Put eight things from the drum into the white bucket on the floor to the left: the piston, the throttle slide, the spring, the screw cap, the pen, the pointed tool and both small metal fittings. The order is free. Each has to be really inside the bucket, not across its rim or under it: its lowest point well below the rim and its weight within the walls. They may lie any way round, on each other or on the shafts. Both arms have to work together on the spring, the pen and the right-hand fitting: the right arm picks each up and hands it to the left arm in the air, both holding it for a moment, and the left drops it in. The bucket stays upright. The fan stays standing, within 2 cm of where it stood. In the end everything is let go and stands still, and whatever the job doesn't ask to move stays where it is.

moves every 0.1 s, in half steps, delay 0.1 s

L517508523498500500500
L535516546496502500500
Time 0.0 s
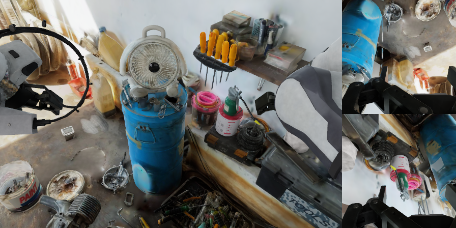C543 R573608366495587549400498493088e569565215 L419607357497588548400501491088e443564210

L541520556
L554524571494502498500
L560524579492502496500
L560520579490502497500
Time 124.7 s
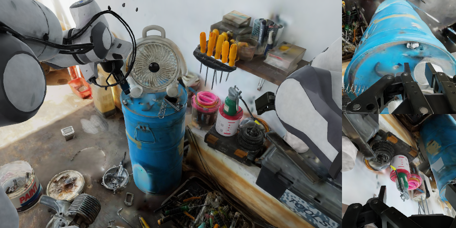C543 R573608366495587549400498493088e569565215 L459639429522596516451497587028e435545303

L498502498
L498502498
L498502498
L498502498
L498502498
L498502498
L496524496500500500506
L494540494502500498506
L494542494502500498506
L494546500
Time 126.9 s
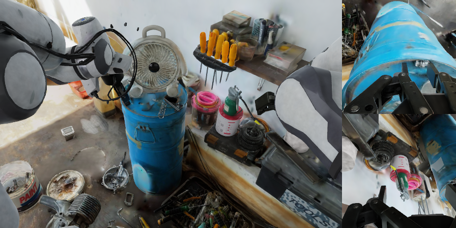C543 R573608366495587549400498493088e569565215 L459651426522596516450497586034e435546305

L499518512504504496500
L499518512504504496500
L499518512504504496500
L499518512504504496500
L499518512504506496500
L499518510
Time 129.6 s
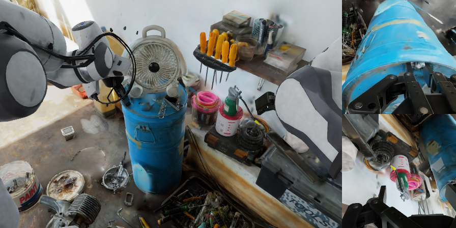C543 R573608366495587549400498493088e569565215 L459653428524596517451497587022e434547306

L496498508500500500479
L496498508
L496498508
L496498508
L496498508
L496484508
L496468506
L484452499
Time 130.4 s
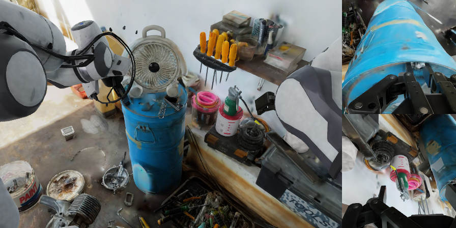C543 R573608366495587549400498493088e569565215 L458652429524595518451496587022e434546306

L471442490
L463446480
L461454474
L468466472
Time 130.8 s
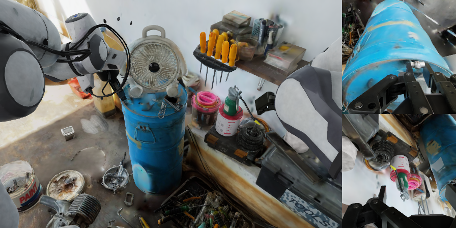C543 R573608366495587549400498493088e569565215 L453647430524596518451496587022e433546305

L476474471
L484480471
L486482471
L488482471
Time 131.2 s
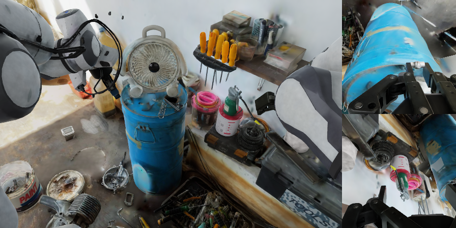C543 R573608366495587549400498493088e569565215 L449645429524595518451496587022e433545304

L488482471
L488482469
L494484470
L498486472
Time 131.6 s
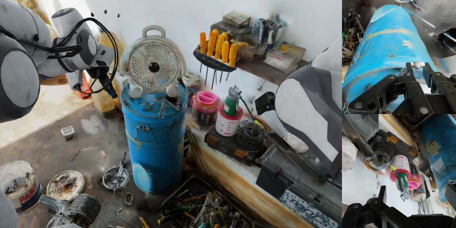C543 R573608366495587549400498493088e569565215 L446645428524595518451496587022e433545303

L502486472
L505488474
L505488474
L505488474
L505488474
L505488474
L503488476
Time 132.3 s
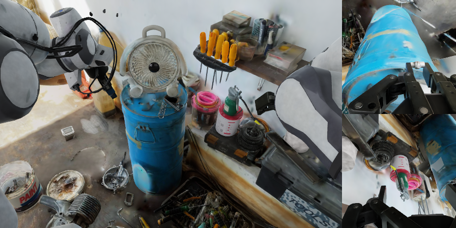C543 R573608366495587549400498493088e569565215 L447644427524595517451497587022e433544302

L501490482
L501494490
hold
L502504502
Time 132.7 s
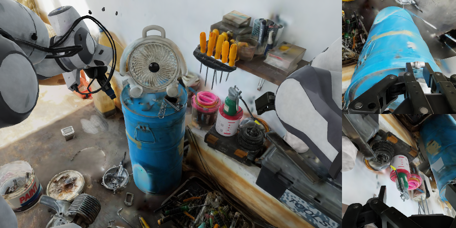C543 R573608366495587549400498493088e569565215 L447642424523596517451496587022e435543299

L502504506
L502504508
L502504508
L502504508
L502504508
L503502510
L503502510
L478518501500492498490
L454534495500484500490
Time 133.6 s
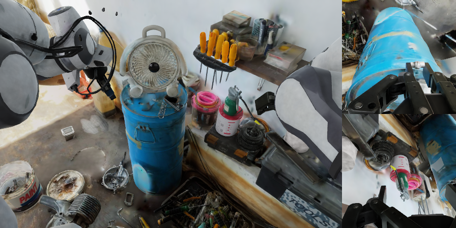C543 R573608366495587549400498493088e569565215 L446643424524596517451497587022e434543299

L437546489500480500490
L427552488500474502490
L425554486502468502490
L425554486502464502490
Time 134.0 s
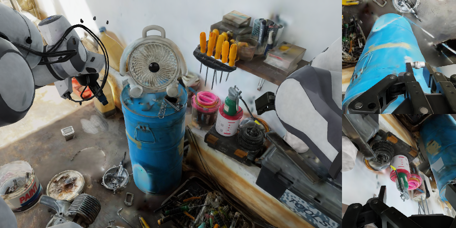C543 R573608366495587549400498493088e569565215 L435650421522596518443497582022e433543298

L447540491502470502490
L447540489500468502490
L445540491500466502490
L437544489502462502490
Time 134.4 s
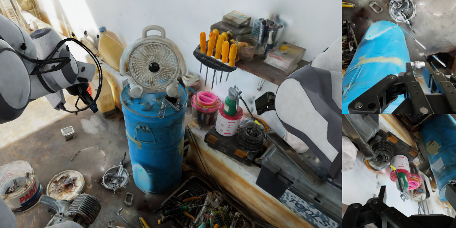C543 R573608366495587549400498493088e569565215 L426656418518596521432497573022e432543298

L429550488502458504490
L425554488500456504490
L433550492500460504490
R477510515498502500500 L436550494500462504490
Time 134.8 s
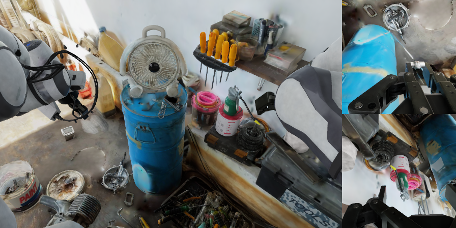C543 R573608366495587549400498493088e569565215 L414663413512596525417496556022e430543298

R454520531496502500500 L434554498500462504490
R436528544494504500500 L436556500498462506490
R421534556492504500489 L436558502498464506490
R415538563490506503489 L438558505498464506490
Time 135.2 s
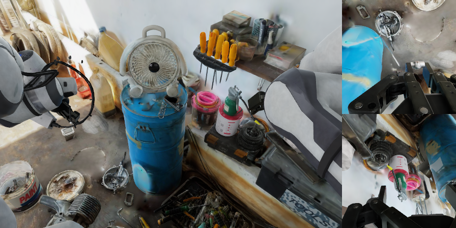C543 R567610369497587548400500494088e568562218 L405668410507596527409495541022e429544299

R414538567488506503490 L440558507498466504490
R433526556490506503500 L459548510500474504490
R433522558488506505492 L461548512500474504490
R429520560488506505492 L459550510500472506490
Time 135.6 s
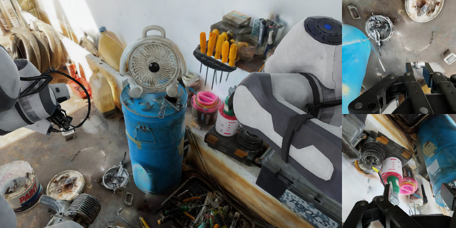C543 R556616376499590544400500497073e567553229 L395674408502596527403495525022e426545302

R419522565488506505493 L450554509498468506490
R431518556490506505500 L463546510498476506490
R427522558488506505492 L461548512500474504490
R425524560488506505492 L457550512500472504490
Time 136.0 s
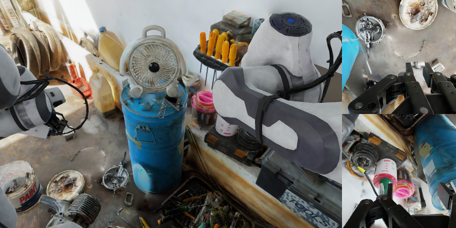C543 R548619381500591541400500499069e565547238 L389678406498596526401494513022e424547304

R415526565488508505493 L449554511500468506490
R429522556490506505500 L459550514498476506490
R425524560488506505492 L459552514498476506490
R425526562488506505492 L455552519500474506490
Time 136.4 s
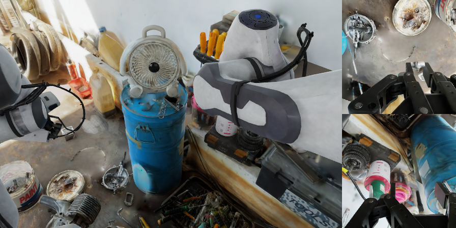C543 R537623388501593536400500502057e562542251 L381683403493597525400494496022e422549307

R418528567488508503492 L445554519500470506490
R433524558490508503500 L455548523500476506490
R433526560490508501492 L451552523500476506490
R437528564490508501493 L447554523500474506490
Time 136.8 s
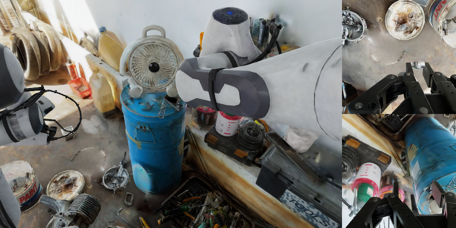C543 R527627393500595532400499504053e560539261 L375687402489596524402493484022e421551310

R432528570488508499494 L439558519498470508490
R447524559490506499500 L449552521498478508490
R443526561490506497494 L447554523498476508490
R441528561490506497494 L443558523500474508490
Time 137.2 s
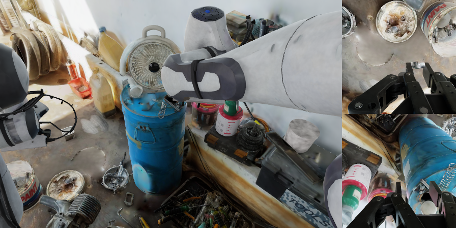C543 R517631401500596528400498507043e558538275 L366693400485597521406492468022e419554315

R433530564488508497494 L433562522500470508490
R445524553490506497500 L443554523498478508490
R445526555490506497500 L437558524498476506490
R443526557492506496500 L431562524498474506490
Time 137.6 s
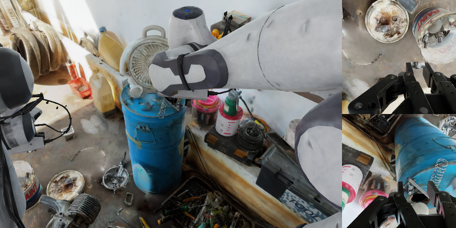C543 R508635407501597525400499509040e556539287 L357698399481596519411491455022e417559320

R437528560492506496500 L421568520498468506490
R451522547494504498500 L439560521498476506490
R456522542494502498500 L437564524498478506490
R462520538 L433566524500476506490
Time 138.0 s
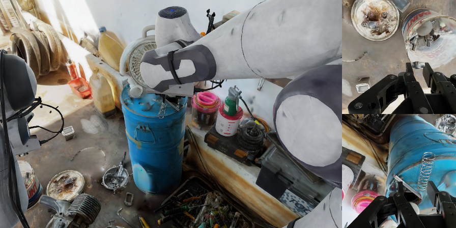C543 R501638413501597523400499510040e555540296 L348703398478596516417490445022e415564324

R460518536 L423570522500472506490
R465512528 L435562524500478506490
R475510519 L431566524498484504490
R487506513 L429570522498488504490
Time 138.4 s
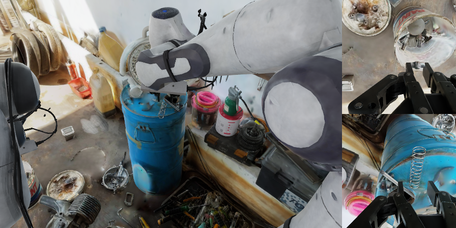C543 R497640416501597522400499509040e554542301 L339708398475596513424489436022e412570328

R495504510 L419576521498488502490
R496502508 L435568520498492502490
R496502506 L437576522
R496502506 L439582523
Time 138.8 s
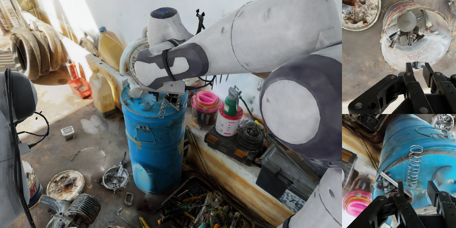C543 R497640416501598522400499509040e554542303 L327715396473596511427488432022e405578331

R496502506 L433590524
R496502506 L447578523
R496504506 L447586523
R496504506 L451594525
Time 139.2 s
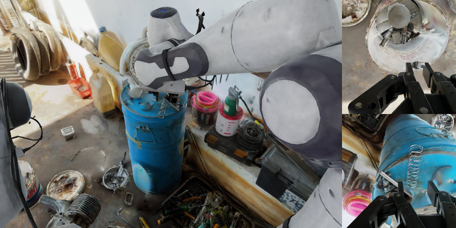C543 R497639417502598522400500510040e554543303 L318723396473596511429488431022e399587332

R496504506 L449604525
R496504504 L461592524
R496504504 L473602524
R496504504 L485610525
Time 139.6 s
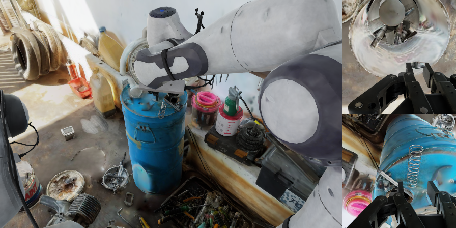C543 R497640417502598522400500510040e554543303 L313732396473596511429488431022e395595333

R496504504 L491622525
R496504504 L495604524
R496502504 L497610524
R496502504 L497610524
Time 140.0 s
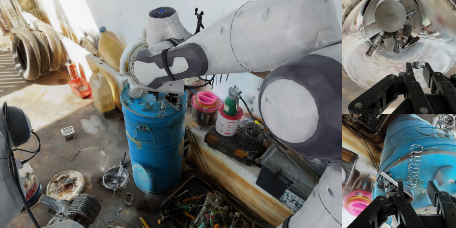C543 R497640417503598522401500510040e554543303 L312743396474596510428488432022e392605334

R498502504 L499610524
L501594524
L501588524504502504490
L501578522504502504490
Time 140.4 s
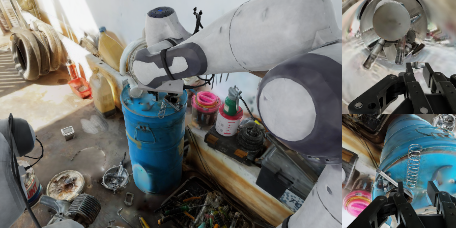C543 R496640417503598521401501510040e554543304 L311754396474596509428487432022e391615335

L503572522
L503568520
L505560520
L505556518
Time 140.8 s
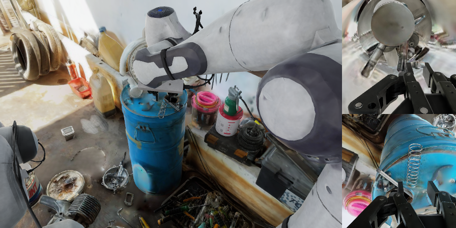C543 R496640417503598521401501510040e554543304 L311759397474596510427487433022e391621335

L507552518
L507552516
L509554516
L509554516
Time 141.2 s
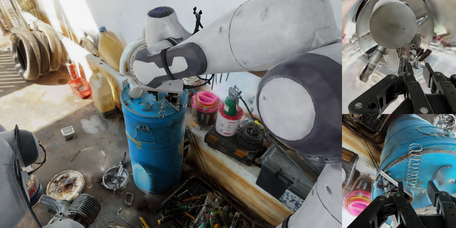C543 R496640417503598521401501510040e554543304 L311762397474596510427487433022e390624334

L511550515
L511544513
L511538513
L511534513
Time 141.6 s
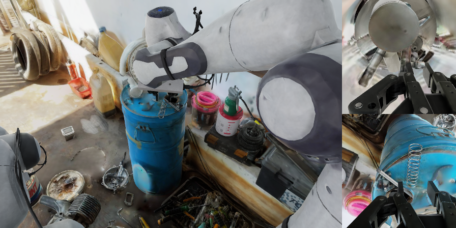C543 R496640417503598521401501510040e554543304 L310764397473596510427487433022e390626334

L511534513
L513534511
L513534511
L513536511
L513534511
L513534511
L513534511
L513534511
L513534511
L513532509
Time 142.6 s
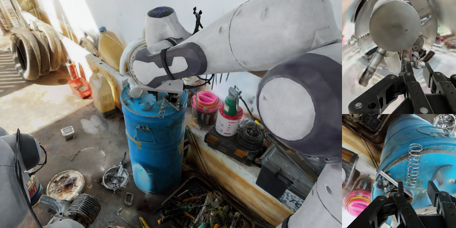C543 R496640417503598521401501510040e554543304 L311765398474596511427488432022e390628334

L508524508
L502512506
L498502506
L498498504
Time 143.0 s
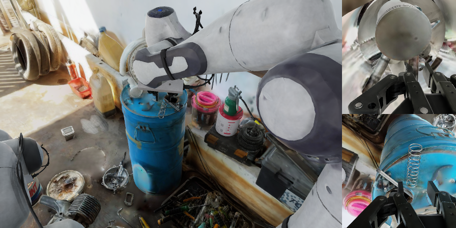C543 R496640417503598521401501510040e554543304 L312768399474596512427488432022e391631334

hold
hold
hold
hold
L502500498500502502516
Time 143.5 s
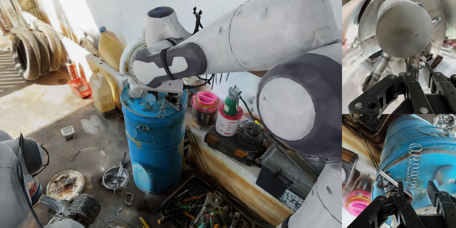C543 R496640417503598521401501510040e554543304 L312768399474596512427488432022e391631334

L502500498500502502516
L502500498498502500516
L502500498498500500511
hold
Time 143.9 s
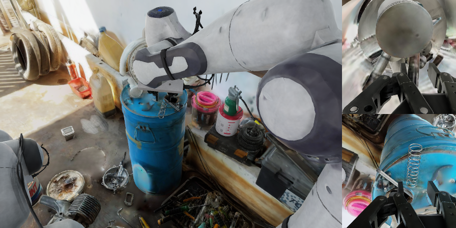C543 R496640417503598521401501510040e554543304 L312768399473596512428488432038e391631334

hold
hold
hold
hold
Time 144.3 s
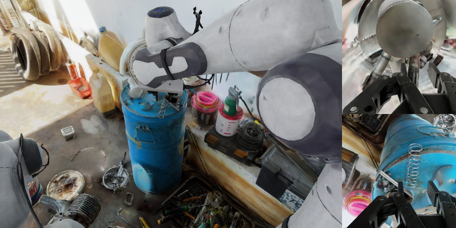C543 R496640417503598521401501510040e554543304 L312768399473596512428488432038e391631334

hold
L500500496
R498522500 L500500496
R498540500 L500500496
R498542500 L500498496
R496546500
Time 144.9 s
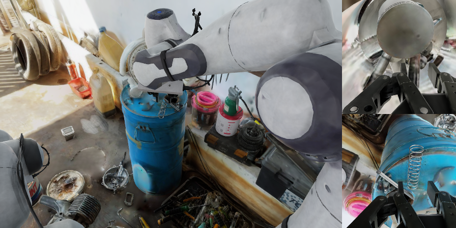C543 R496644417504598520401502511040e554544306 L312768399473596512427488432038e391631334

R496542502
R496538502
R498530500
R500526500
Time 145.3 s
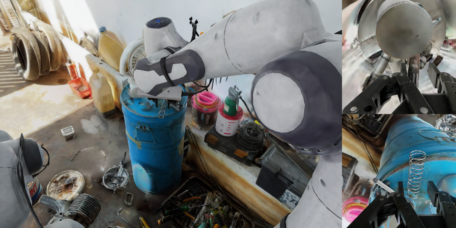C543 R496649417504598519401502511040e553545309 L312768399473596512427488432038e391631334

R500522500
R500522500506498502500
R502518500506500502500
R502520500
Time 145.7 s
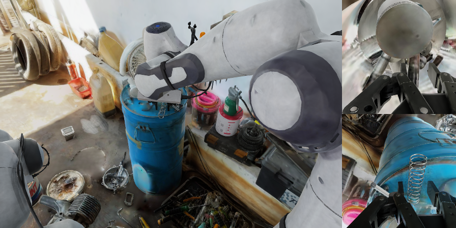C543 R496651417504598520401502510040e553545310 L312768399473596512427488432038e391631334

R502520500
R502516502
R502512502
R502508502
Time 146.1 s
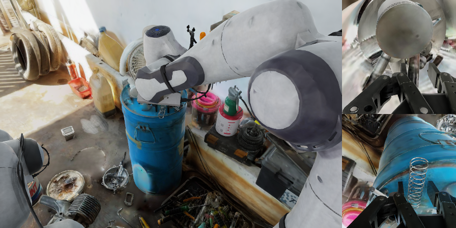C543 R496653417504598520401502511040e553546310 L312768399473596512427488432038e391631334

R502504502
R502504502
R504504500
hold
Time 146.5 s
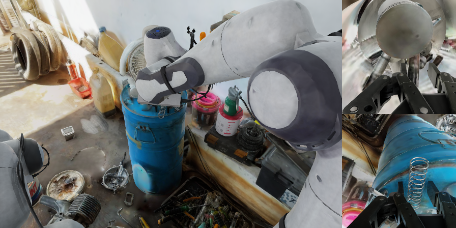C543 R496654417504598521401502511040e553546311 L312768399473596512427488432038e391631334

hold
hold
R502500498502498502460
R502500498502498502460
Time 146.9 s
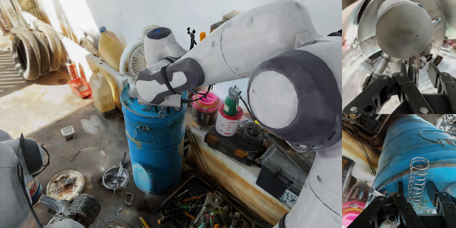C543 R496654418503598521401501511038e553546311 L312768399473596511427488432038e391631334

R504498498500498502462
R504498496500500500479
R504498496500500500480
R504498496500498500480
R504498496
R504498496
R504498496
R504498496
R504480496
R504460496
R487438491502494502490
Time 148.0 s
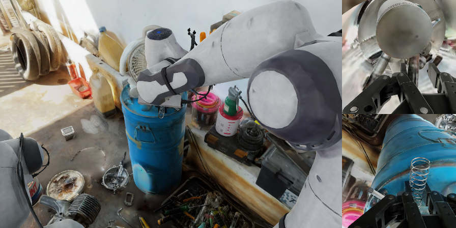C543 R496654418503598522401501511020e553545310 L312768399473596511427488432038e391631334

R471416486502490504490
R463424480504486504490
R463440476502484504490
R469462478500484504490
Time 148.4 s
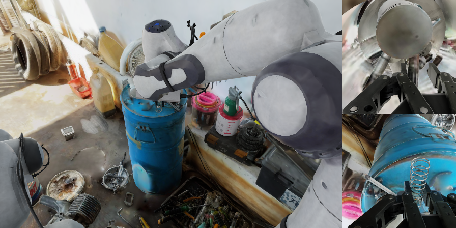C543 R491645418500596527400499505020e553544306 L312768399473596511427488432038e391631334

R477476479498486504490
R481484481500488506490
R481484483500488506490
R481484481502488506490
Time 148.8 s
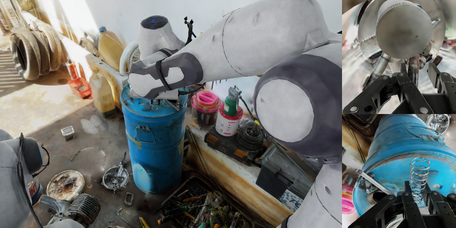C543 R488643417498596528400498499020e553543304 L312768399473596511427488432038e391631334

R483484481500488506490
R489484483500492504490
R493486484500496504490
R497486486
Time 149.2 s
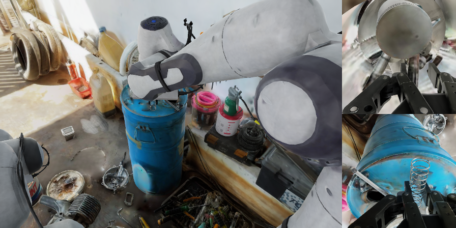C543 R486642416496596529400497495020e553543304 L312768399473596511427488432038e391631334

R497488488
R497488488
R497488488
R497488488
R497488488
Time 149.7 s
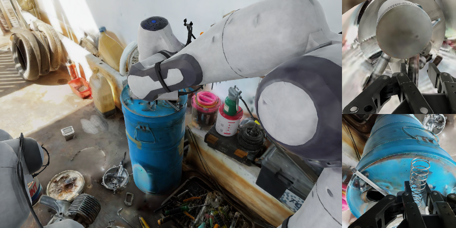C543 R486642416495596529400497495020e553543303 L312768399473596511427488432038e391631334

R497490490
R500492492
R502496496
hold
